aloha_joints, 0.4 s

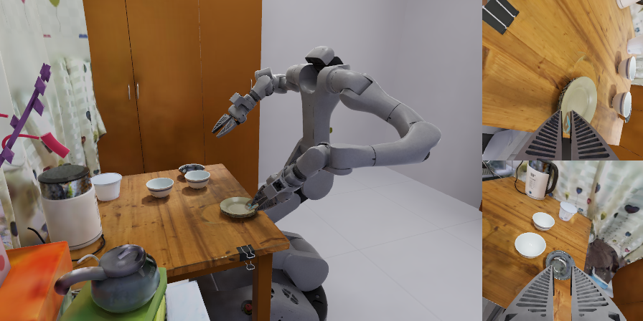R joints -143 -64 67 -166 112 -60 -54, 373 -265 219, 76 2 -65, 33 -87 36, 31. L joints 126 59 -30 -120 -148 48 42, 359 215 61, 36 -58 -73, 37 -63 68, 15. Camera 756 1163 614, -31 -88 -34, -94 34 0
[2.203, 1.029, -0.518, -2.089, -2.592, 0.830, 0.740, 0.12, -2.497, -1.113, 1.176, -2.902, 1.949, -1.055, -0.947, 0.26]

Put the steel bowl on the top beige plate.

[2.309, 0.901, -0.767, -1.900, -2.602, 1.191, 0.545, 0.50, -2.497, -1.113, 1.176, -2.902, 1.949, -1.055, -0.947, 0.27]
